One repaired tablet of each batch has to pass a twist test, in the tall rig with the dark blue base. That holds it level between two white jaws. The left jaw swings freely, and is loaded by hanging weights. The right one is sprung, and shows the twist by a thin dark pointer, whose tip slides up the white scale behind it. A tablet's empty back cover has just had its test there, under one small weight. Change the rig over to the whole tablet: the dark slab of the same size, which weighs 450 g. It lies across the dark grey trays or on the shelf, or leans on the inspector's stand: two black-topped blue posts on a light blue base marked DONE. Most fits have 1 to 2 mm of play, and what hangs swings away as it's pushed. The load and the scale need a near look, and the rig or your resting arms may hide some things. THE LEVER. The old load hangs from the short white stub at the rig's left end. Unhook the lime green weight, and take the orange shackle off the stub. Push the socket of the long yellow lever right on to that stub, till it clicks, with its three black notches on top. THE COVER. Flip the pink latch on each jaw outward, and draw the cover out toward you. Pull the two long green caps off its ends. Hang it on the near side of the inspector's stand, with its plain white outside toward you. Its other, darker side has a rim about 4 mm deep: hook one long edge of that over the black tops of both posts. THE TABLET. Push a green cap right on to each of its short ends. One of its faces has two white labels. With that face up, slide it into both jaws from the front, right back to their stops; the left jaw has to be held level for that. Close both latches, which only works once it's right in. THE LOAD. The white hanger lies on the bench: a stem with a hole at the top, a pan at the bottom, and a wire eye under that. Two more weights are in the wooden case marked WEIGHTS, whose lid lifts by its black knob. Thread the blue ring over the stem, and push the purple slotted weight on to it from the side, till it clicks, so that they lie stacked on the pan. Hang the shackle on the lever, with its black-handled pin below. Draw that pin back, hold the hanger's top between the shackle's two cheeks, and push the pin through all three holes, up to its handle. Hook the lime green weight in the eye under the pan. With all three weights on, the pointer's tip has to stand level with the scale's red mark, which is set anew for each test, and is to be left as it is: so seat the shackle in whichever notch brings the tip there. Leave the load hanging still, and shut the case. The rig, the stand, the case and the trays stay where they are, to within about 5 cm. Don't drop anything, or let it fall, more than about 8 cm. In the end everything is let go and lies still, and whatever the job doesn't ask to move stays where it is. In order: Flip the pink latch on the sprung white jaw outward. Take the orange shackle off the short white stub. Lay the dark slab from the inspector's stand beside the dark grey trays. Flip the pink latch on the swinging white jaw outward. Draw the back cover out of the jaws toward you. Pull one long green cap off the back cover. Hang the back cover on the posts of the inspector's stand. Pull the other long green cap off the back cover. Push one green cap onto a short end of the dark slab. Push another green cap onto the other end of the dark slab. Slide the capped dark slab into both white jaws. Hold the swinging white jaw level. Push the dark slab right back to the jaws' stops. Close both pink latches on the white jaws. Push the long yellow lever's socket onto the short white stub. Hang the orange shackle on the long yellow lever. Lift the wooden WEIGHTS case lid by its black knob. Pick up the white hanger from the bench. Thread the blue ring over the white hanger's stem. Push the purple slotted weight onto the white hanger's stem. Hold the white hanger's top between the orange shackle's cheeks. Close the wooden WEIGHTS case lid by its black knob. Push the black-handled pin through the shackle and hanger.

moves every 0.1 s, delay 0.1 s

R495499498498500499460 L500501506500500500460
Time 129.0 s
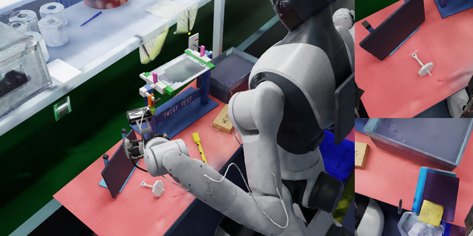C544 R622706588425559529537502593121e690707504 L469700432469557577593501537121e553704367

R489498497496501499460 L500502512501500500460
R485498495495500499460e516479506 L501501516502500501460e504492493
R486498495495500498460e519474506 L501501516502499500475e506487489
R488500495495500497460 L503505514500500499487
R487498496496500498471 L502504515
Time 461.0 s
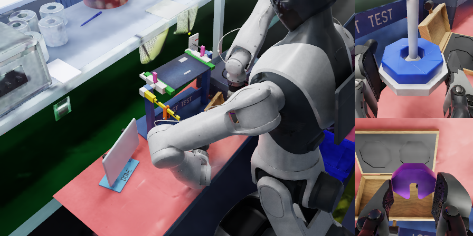C544 R561757528504600498449500414044e596632562 L523756505512492599599500488068e487691417

R490491490501495500490
R491492489500495500490
R492493491500496500490
R492493491500496500490
R490493490501495501490e492492486
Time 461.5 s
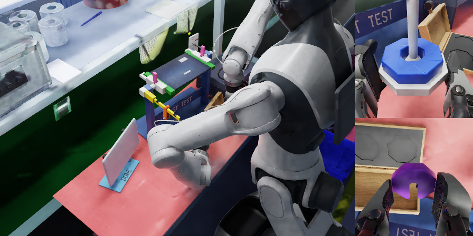C544 R557753523505600498456501410044e592629557 L523756505512492599599500488068e487691417

R489493489501495501490e491492485
R490493488500495500490
R490493488500495500490
R489493489500495501490
R490494489500495501490
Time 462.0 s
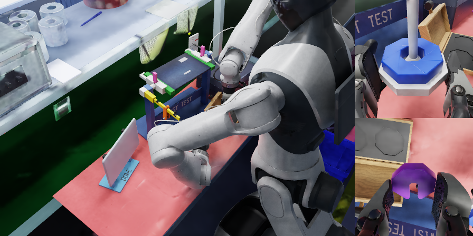C544 R553751519505600499463501407044e589627552 L523756505512492599599500488068e487691417

R491495490500495501490
R491496489500495501490
R490496489500496501490
R489497488500496501490
R488497488500495501490
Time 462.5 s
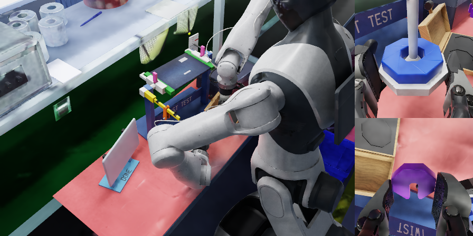C544 R548749513504600499470501405044e586626548 L523756505512492599599500488068e487691417

R489498487500495500490
R489498487500495500490
R490498487500495501490
R491498489500496501490
R492499490500497501490
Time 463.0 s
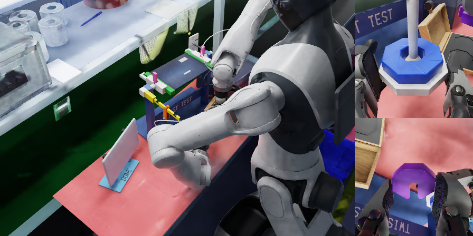C544 R543748508503600500478501403044e582627543 L523756505512492599599500488068e487691417

R492500491500497501490
R493500491500497500490
R494500492500497500490e496507500
R494500492e497508502
R495500492499499501490
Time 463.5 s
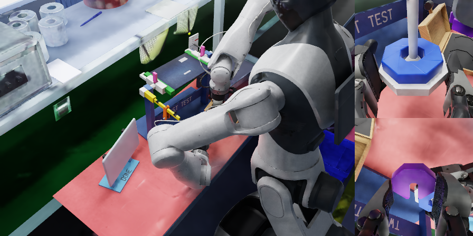C544 R539748506502600501482501402044e580628541 L523756505512492599599500488068e487691417

R494500494500498501490
R495500495
R496500494500498500490
R496500494
R497500495e499506503
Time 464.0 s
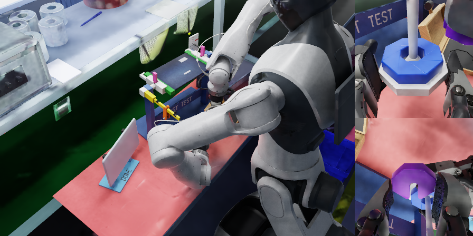C544 R537748503502600501484501401044e578630541 L523756505512492599599500488068e487691417

R497500495499498501490e499506504
R497500495
R497499496
R496499496500499500490
R497499495
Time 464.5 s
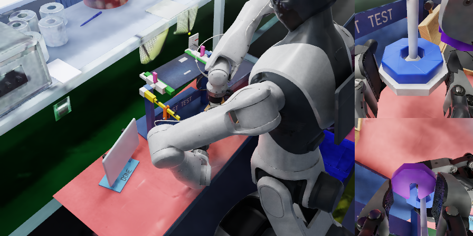C544 R535749502501600500486500401044e578632541 L523756505512492599599500488068e487691417

R497500494500498500490
R497500495e498506502
R497500495e499506503
R497499495499499501490
R498499497
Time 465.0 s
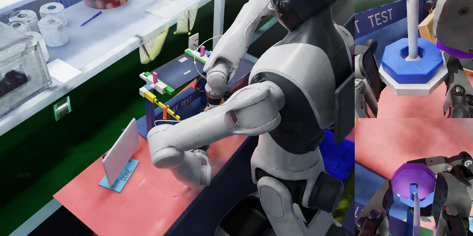C544 R534749500501600501488501401044e577633541 L523756505512492599599500488068e487691417

R499499498
R499499498
R499499498
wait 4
R495502500
R491505501501501499490
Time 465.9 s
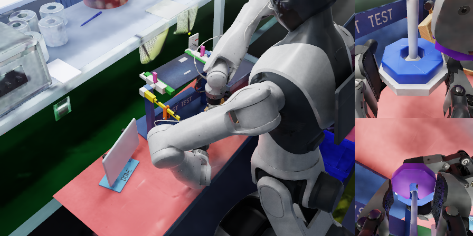C544 R533749499500600500489500401044e576633540 L523756505512492599599500488068e487691417

R492506501
R493504501
R493502502
R492501502e498508503
R495501502e499509505
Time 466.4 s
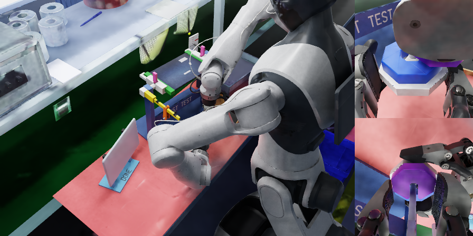C544 R529750500501600501488501401044e575635538 L523756505512492599599500488068e487691417

R496501500
R495500501
R494500501
R495501501
R496501501
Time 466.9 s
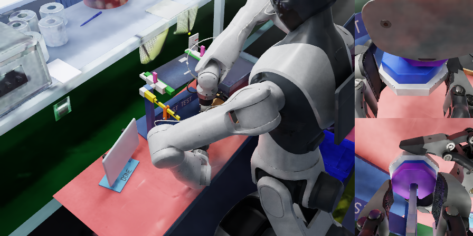C544 R526750500501600501488501401044e574638539 L523756505512492599599500488068e487691417

R495501501e499507503
R495501501e499508504
R496500501
R496500501
R496500501
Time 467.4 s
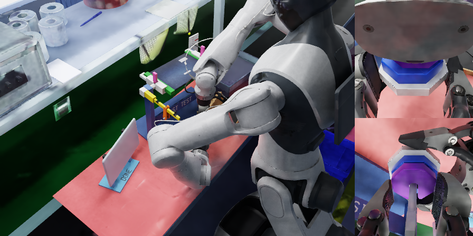C544 R524750500501600501488501401044e573640539 L523756505512492599599500488068e487691417

R497500501
R495500501
R495500501e499506503
R496500501e500506504
R497500501
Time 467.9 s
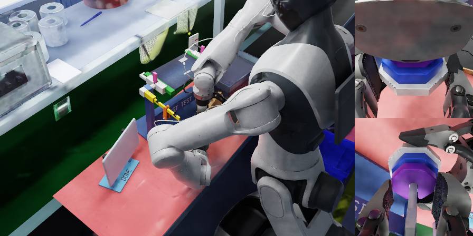C544 R523750501502600501489502401044e573641539 L523756505512493599599500488068e487691417

R499500501
R500500501
R502500500
R502500500
hold
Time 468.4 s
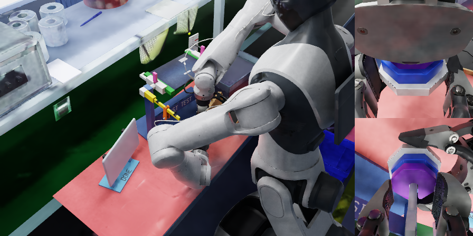C544 R523751500501600501488501401044e573642540 L523756505512492599599500488068e487691417

hold
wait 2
R501500500
R501500500500501501490
R501500500500500501515
R501500500500500500515
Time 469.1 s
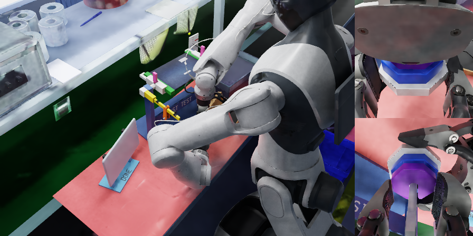C544 R523751500500600501488501401044e573642541 L523756505512492599599500488068e487691417

R501501500500500500511
hold
hold
hold
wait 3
R499477500500500499473
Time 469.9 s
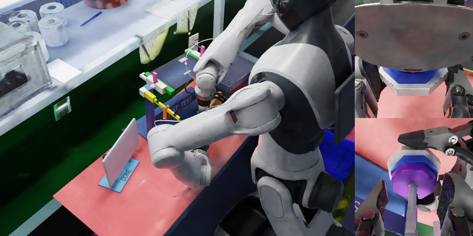C544 R524751500500600501488501401057e574641541 L523756505512492599599500488068e487691417

R499455500499499499473
R495465501500499501460
R497487502500500501467
R501499500500500500480
R501499499500500500493
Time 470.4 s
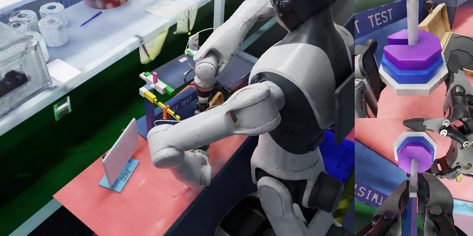C544 R523740501501600501488501401008e576635541 L523756505512492599599500488068e487691417

R500499499500500500493
R500499499500500500493
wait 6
L500500500500500501519
L500500500500500501519
L500500500500500500515
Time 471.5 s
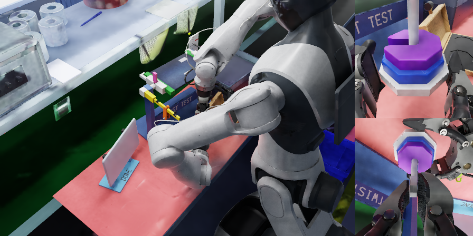C544 R524739500501600501488501401008e576634541 L523756505512492599599501488077e487691417

hold
hold
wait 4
R500500501500504500493 L499500500499493500500
R500500501500509500493 L498500499499486500500
R500500499499511500493 L501500498498484498500
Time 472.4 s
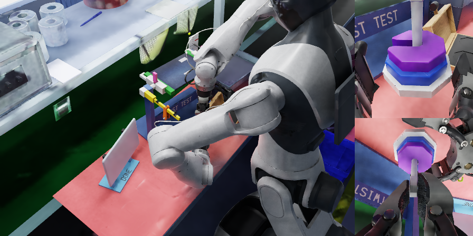C544 R524739501501600501484501401008e576635541 L522756505505493600600502495086e487692416

R500500499499511500493 L501500498498485498500
R500500499499511499493e500499498 L500500498498485498500e513516482
R500500499499511499493e500496496 L500500498498484498500e516519481
R499501502501510500493 L499500497498483498500
R500501502501510500493 L501500498498484498500
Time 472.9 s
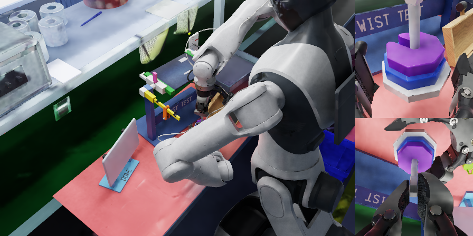C544 R523739500502600500465501406008e576635542 L521756505476496597597502524086e493699410

R501500499499506500493e500496498 L503500500499492498492
Re501494496 L504501500500498498492e506505494
R500500502 L501501500500500499495e503502495
L500502498
hold
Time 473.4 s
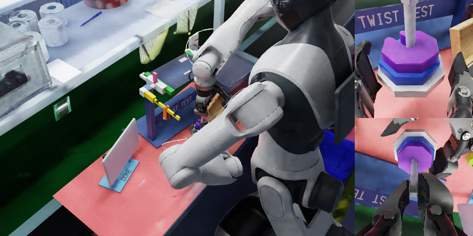C544 R523739500501600500458500409008e576635541 L522756505466498594594500534079e497704408

hold
L500500500500500500473
L500500500500500500473
L500500500500500500484
L500500500500500500485
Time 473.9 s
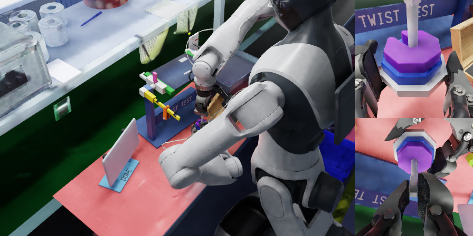C544 R523739500501600500458500409008e576635541 L521756504466498594594500534068e497704408

L500500500500500500485
L500500500500500500485
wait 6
R500500500500500500523
R500500500500500500523
R500500500500500500517
hold
hold
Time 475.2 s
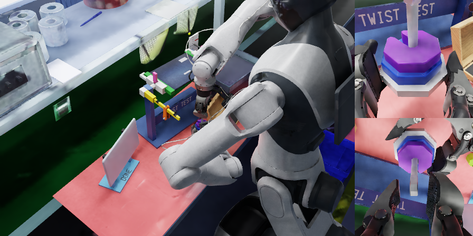C544 R523739500501600500458500409029e576635541 L522756504466499594594500534068e497704408

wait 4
R500494500500500500509
R500488500500500500509
R500485500500500500505e505480489
R500484501e505477486
R500484504 Le504502493
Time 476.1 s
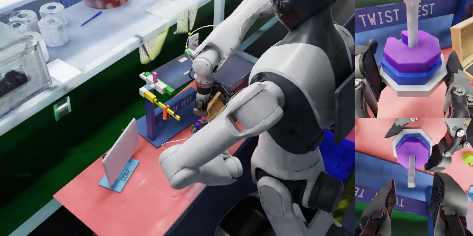C544 R524736499502600498458499409038e577631540 L522756504466499594594500534068e497704408

R500489502 Le505503492
R502496506501501501500 L495502495
R505500511502501502500e507488498 L492502493499500501490
R507500514502502502500e508485497 L490502492
R506500517503502502500 L491501492
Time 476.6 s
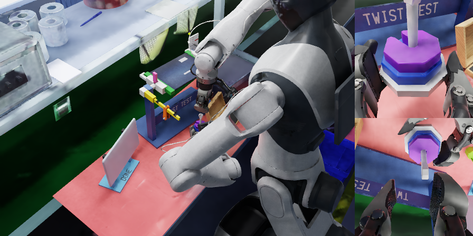C544 R525732502500600501457501410038e580624537 L519756503466499594594500534068e497703405

R507501516502502502500 L491501492499501501490
R507501515501502503500 L490501492
R507501514501502502500e508490500 L490501493498501501490e501494485
R506501512501501501500e506489495 L492501494e502496486
R504503515503501502500 L491501492
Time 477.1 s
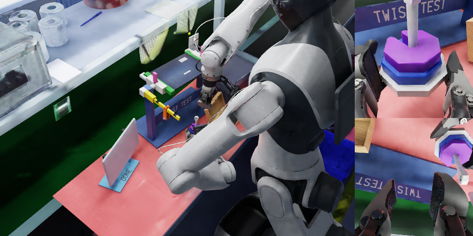C544 R528733509496600503454501411038e584620539 L514757499467500594594502533068e496700401

R505506514503501503500 L491502492499501501490
R505506514503501502500 L490502492
R505506513502501502500e503496499 L490502492499501502490
R505506514502501502500e504495499 L490502492
R506506516503501502500 L490502492498501502490
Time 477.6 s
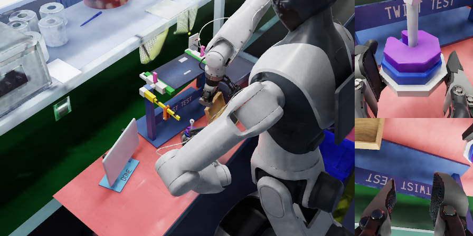C544 R529735514492599507453503412038e585619539 L510758495467501594594503533068e495697397

R505506514502501502500 L490501492
R504505512502501502500 L492501493e503496489
R504506511 L493501494e503497489
R505507511501501502500 L491503492498500501490
R505507514502501503500 L490503491
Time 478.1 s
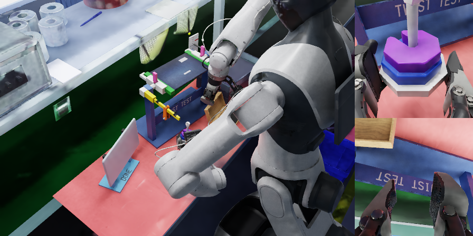C544 R532738522488598512452505412038e587618540 L505758491467502595594504533068e495694394

R506508513e502499502 L490502492498501502490
R506508513501500502500e502500502 L490502492499501502490
R505507515503501503500 L490503492499501502490
R506507513502501502500 L490503492
R505506511501501501500 L491502493498501502490
